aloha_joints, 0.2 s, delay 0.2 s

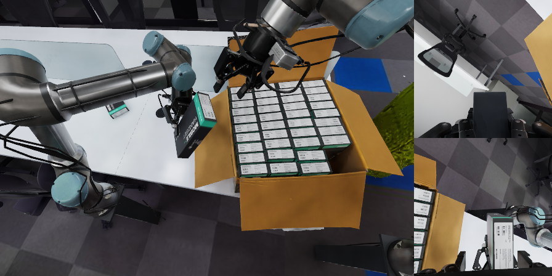R joints 136 -65 44 -81 -57 26, 278 68 505, -28 50 -82, -32 76 57, 71. L joints 42 -69 83 -46 -146 116, 238 220 324, -93 -20 -30, 35 -76 -56, 41. Camera -62 20 879, 46 18 -87, 19 -98 -10
[0.726, -1.213, 1.443, -0.802, -2.549, 2.028, 0.47, 2.377, -1.131, 0.768, -1.407, -0.996, 0.446, 0.81]

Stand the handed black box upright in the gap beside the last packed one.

[0.719, -1.213, 1.442, -0.801, -2.551, 2.029, 0.01, 2.384, -1.126, 0.769, -1.418, -0.998, 0.454, 0.81]
